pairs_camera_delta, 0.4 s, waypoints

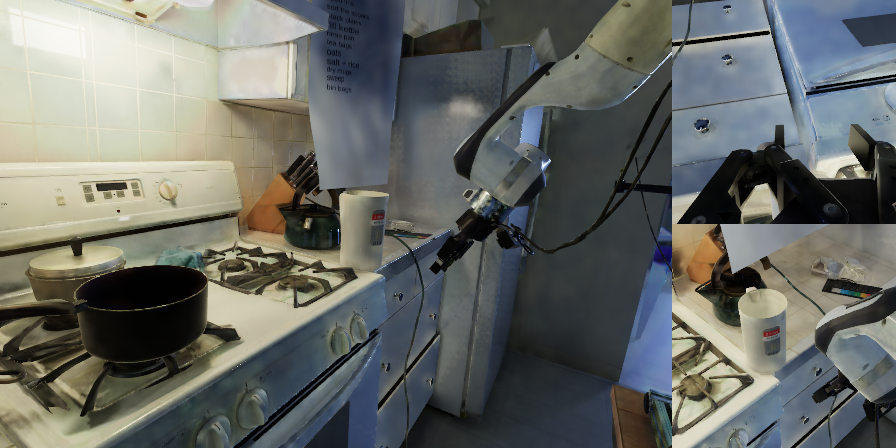R 258 111 925, -52 78 34, -56 -2 -83, 60. Camera 514, 7 -98 -21

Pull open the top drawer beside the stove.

position x=+5 y=+38 z=+177 rotation rx=+5.8 ry=-2.4 rz=+5.4 grip=+1
